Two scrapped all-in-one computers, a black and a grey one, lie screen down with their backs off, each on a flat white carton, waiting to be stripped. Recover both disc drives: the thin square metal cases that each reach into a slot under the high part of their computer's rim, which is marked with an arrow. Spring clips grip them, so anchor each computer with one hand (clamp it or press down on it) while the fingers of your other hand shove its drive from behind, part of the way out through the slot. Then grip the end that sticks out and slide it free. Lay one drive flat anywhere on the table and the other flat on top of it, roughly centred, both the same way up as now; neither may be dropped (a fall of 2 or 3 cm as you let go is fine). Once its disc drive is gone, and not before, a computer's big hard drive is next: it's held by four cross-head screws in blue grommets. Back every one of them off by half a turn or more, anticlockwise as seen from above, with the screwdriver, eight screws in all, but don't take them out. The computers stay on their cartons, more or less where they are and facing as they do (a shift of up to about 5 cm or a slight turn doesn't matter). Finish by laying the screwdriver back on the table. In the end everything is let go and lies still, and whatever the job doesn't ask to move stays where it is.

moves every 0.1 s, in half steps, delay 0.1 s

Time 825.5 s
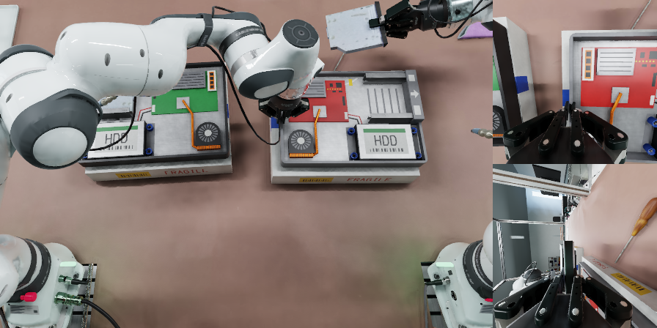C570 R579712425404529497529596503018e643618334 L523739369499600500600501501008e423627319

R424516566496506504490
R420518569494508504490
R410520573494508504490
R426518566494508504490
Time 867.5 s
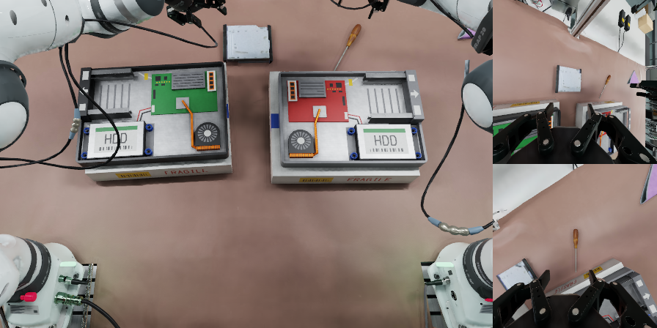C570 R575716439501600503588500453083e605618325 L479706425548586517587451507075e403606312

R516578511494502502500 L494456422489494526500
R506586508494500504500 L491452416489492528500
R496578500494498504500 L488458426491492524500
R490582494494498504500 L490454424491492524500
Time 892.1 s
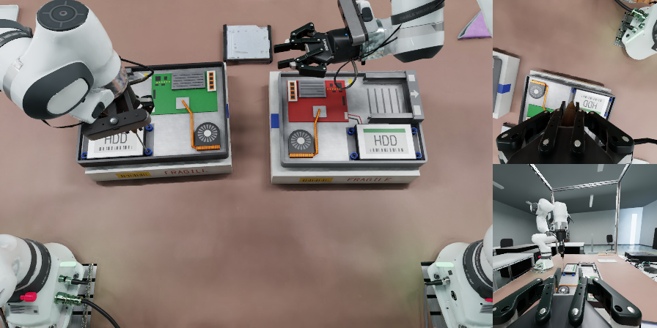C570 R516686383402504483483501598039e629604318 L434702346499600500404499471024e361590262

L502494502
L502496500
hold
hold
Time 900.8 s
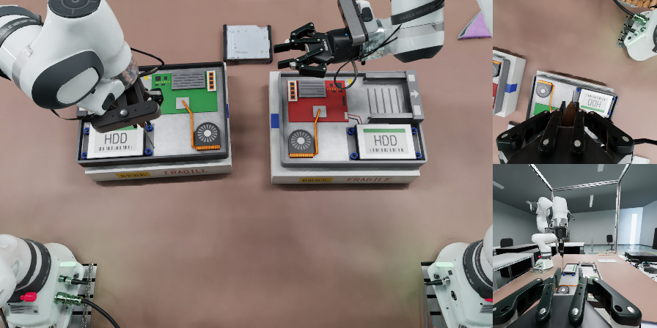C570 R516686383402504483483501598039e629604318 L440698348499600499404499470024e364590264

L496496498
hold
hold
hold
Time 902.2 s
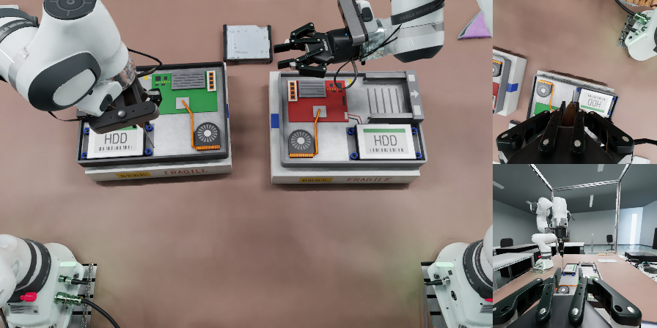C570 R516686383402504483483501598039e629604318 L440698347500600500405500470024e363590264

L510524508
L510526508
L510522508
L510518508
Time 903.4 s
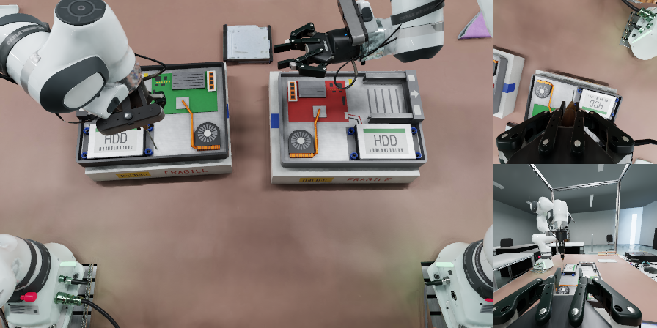C570 R516686383402504483483501598039e629604318 L441702349499600499405499470024e366589267

L500496496
L498498496
L496500496
L496500496
L496500496
L496500496
L496500496
L498498496
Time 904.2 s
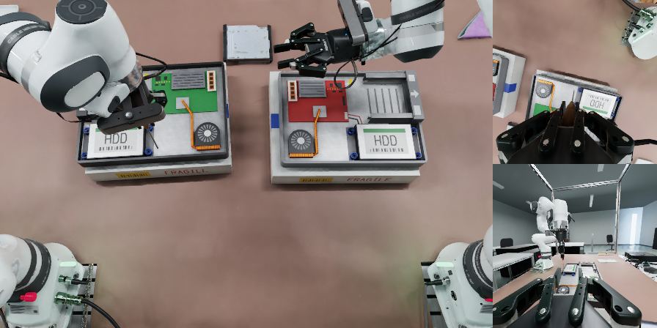C570 R516686383402504483483501598039e629604318 L441702349499600499405499470024e366589267

hold
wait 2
L500468500
L500440500
L506436500
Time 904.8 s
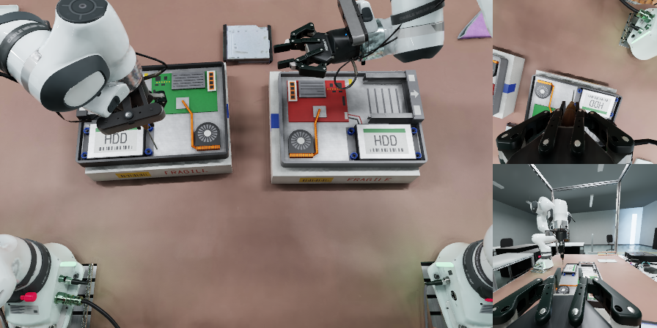C570 R516686383402504483483501598039e629604318 L441700348499600499405498470024e366589266

L514442498
L512472496
L508496494
L502510496
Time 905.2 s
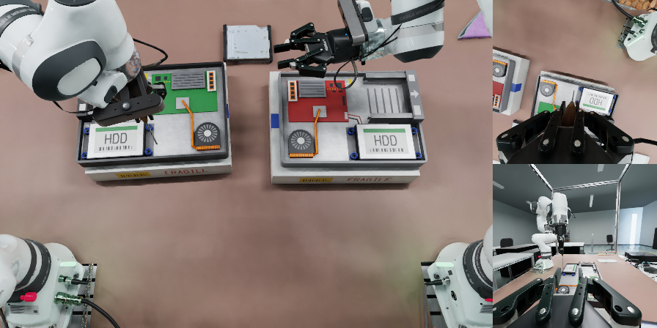C570 R516686383402504483483501598039e629604318 L443694348499600499404499471024e364589265

L500516498
L500522498
L500526500
L502522502
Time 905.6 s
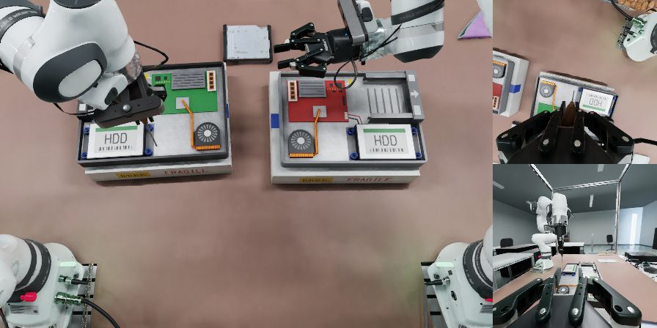C570 R516686383402504483483501598039e629604318 L442695348499600498404498471024e364589265

L506518506
L506514508
L508512508
L508512508
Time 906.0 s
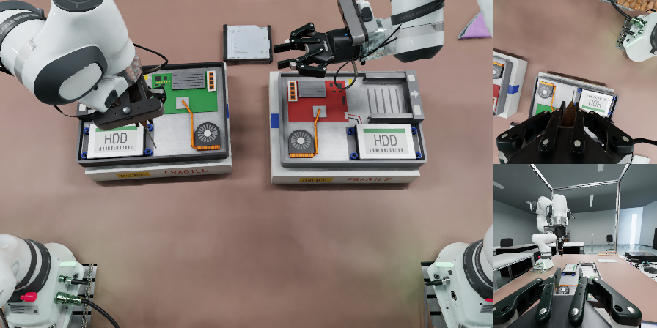C570 R516686383402504483483501598039e629604318 L442696347499600498404498471024e365589265

L506512508
L506512506
L504508504
L502504502
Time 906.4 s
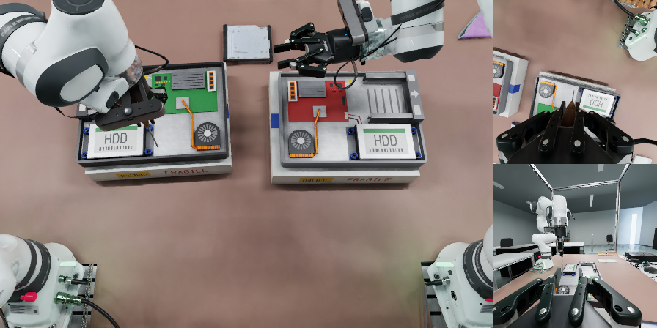C570 R516686383402504483483501598039e629604318 L442697348500600499404499471024e365589265

hold
hold
hold
hold
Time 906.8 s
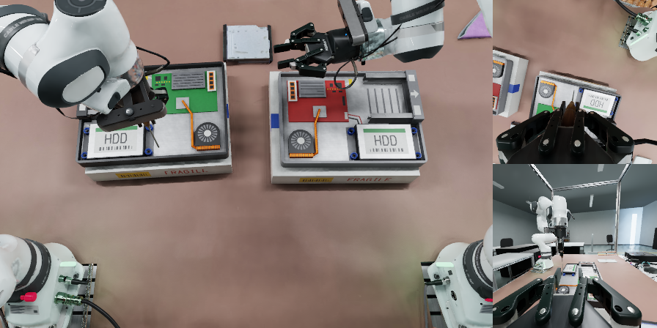C570 R516686383402504483483501598039e629604318 L443698348499600499404499471024e365589266

L504496504
L510494506
L514492508
L514492508
L512498506
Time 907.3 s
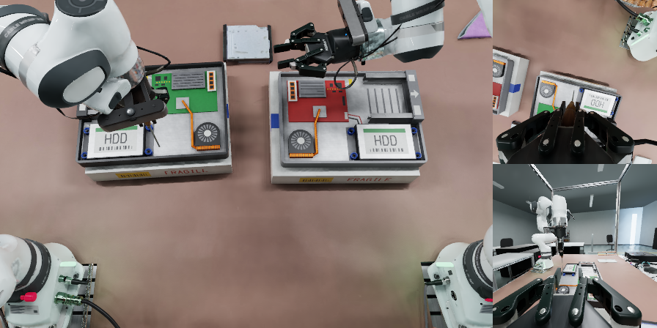C570 R516686383402504483483501598039e629604318 L444697348500600500404500470024e365589266

L508502506
L506504504
L506502504
L506500504
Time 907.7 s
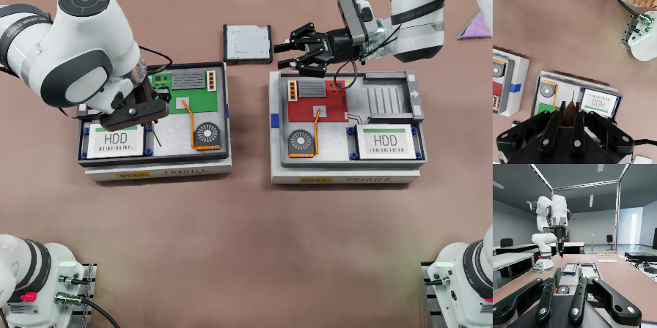C570 R516686383402504483483501598039e629604318 L444698348500600500404499470024e366589266

L506498504
L506498504
L504498504
L504498502
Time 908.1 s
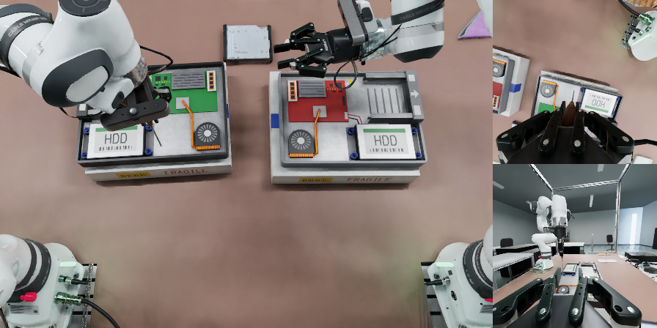C570 R516686383402504483483501598039e629604318 L444698349500600500404500470024e366589267

hold
hold
hold
hold
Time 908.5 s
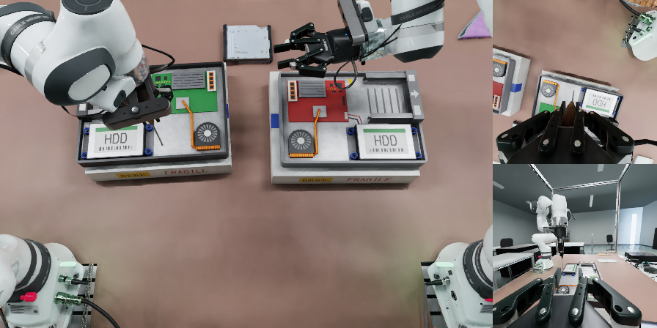C570 R516686383402504483483501598039e629604318 L445698349500600500404500470024e367589267

L496500498
L496500498
L496500498
L496500498
L496500498
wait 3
L504504500
L508508500
L510510500
L510514502
L508516502
L508516504
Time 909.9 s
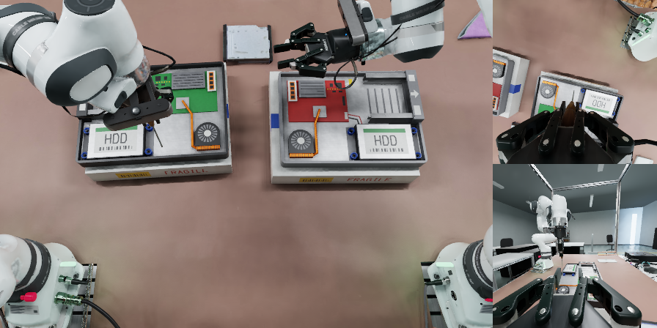C570 R516686383402504483483501598039e629604318 L445699348499600499404498471024e367589268

L508516504
L508518504
L508520504
L508518504
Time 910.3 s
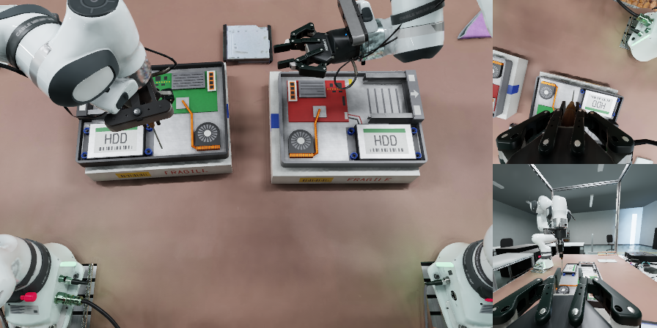C570 R516686383402504483483501598039e629604318 L445700348498600498404498471024e368589269

L508514502
L506512502
L506510502
L506508502
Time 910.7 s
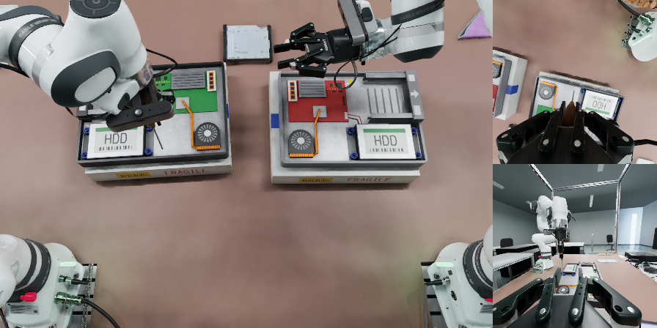C570 R516686383402504483483501598039e629604318 L445701349498600498404497471024e369589269

L506508502
L506508500
L504506500
hold
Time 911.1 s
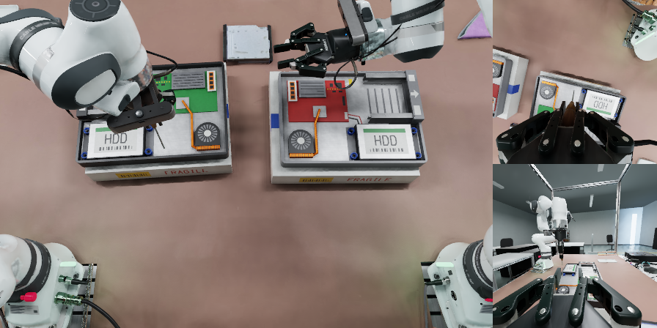C570 R516686383402504483483501598039e629604318 L446702349499600499404499470024e369589269

hold
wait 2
L500464500
L500428500
L500420500
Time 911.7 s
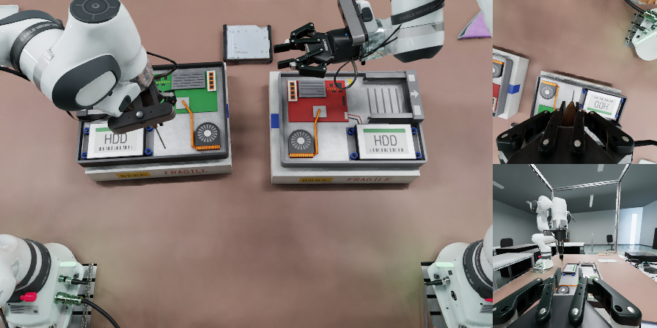C570 R516686383402504483483501598039e629604318 L447700349500600500404500470024e368589269

L496420496
L464444485
L437466478
L421480474500502502490
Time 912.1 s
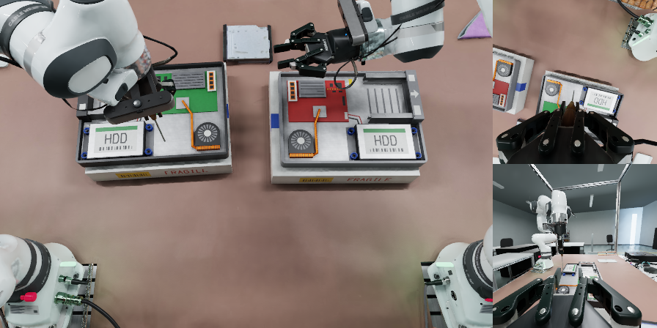C570 R516686383402504483483501598039e629604318 L446692349500600500404500470024e366589266

L415488479
L421490482
L438500490502506502490
L452508494502508502490
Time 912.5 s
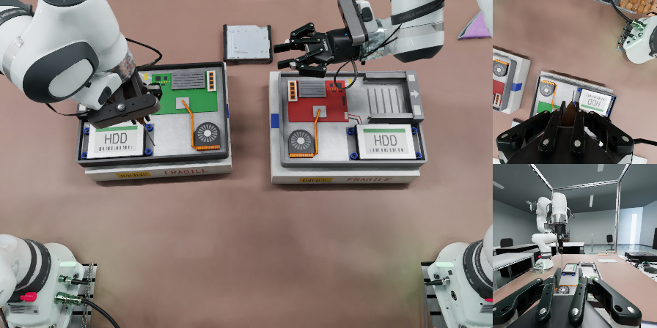C570 R516686383402504483483501598039e629604318 L440693346501600499405500469024e362590262

L462512499502508502490
L468514503504506502490
L472512507504506502490
L474512509504506502490
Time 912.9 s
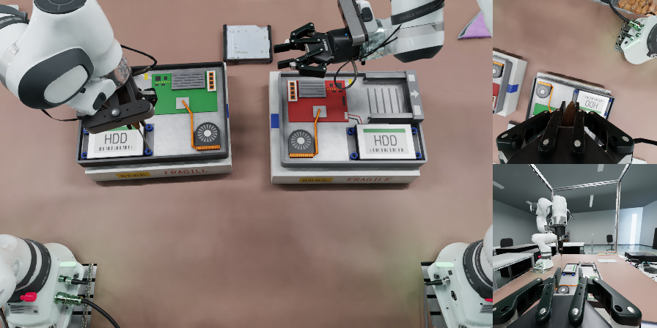C570 R516686383402504483483501598039e629604318 L438695345500600498405500469024e361590261

L476512511504506502490
L476510511504506502490
L476506513504506502490
L478502513504506502490
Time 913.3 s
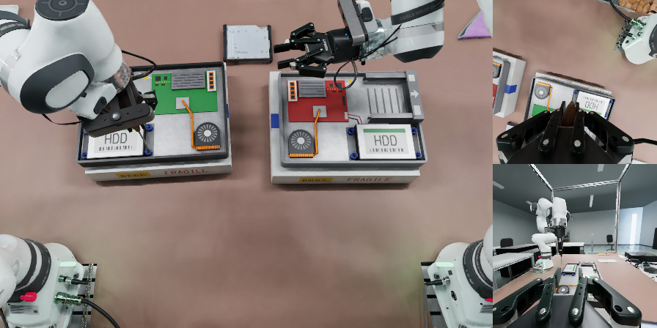C570 R516686383402504483483501598039e629604318 L438697344501600498405500469024e361590261

L478500515504506502490
L478498515504506502490
L478498515504506502490
L478498513504506502490
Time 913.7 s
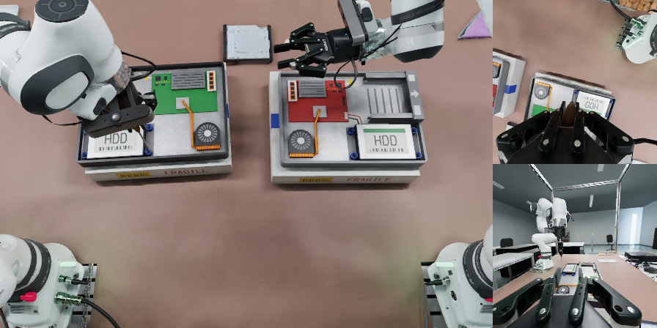C570 R516686383402504483483501598039e629604318 L437698345501600498405500470024e361590261

L484498508
L490496502
L496496498
L498496496
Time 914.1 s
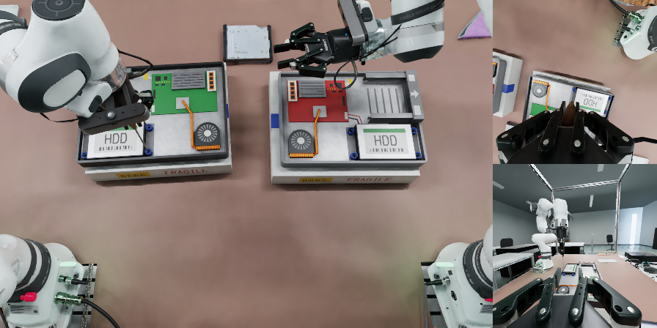C570 R516686383402504483483501598039e629604318 L435698347500600499404499472024e360590261

L498496496
L500496496
hold
hold
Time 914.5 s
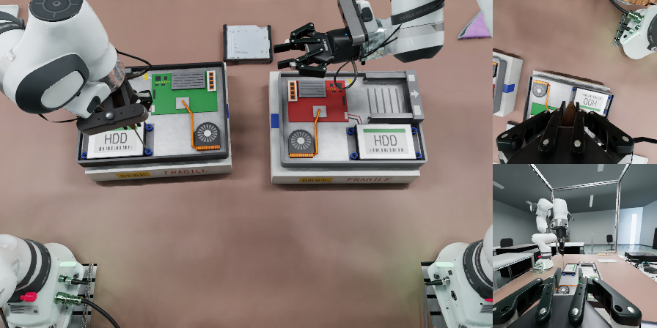C570 R516686383402504483483501598039e629604318 L435697346500600500404500472024e360591260

hold
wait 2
L502508502
L502512506
L502512506
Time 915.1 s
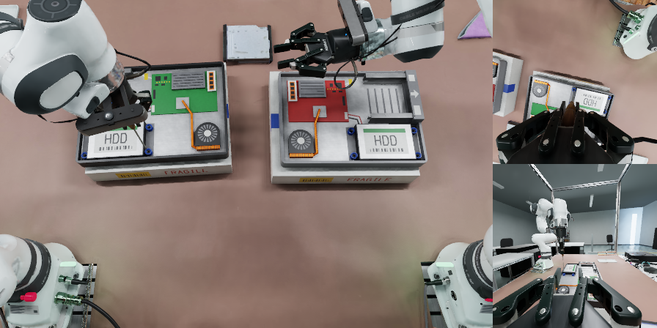C570 R516686383402504483483501598039e629604318 L434698346500600500404500472024e359591260

L504514506
L504516506
L504518506
L504518506
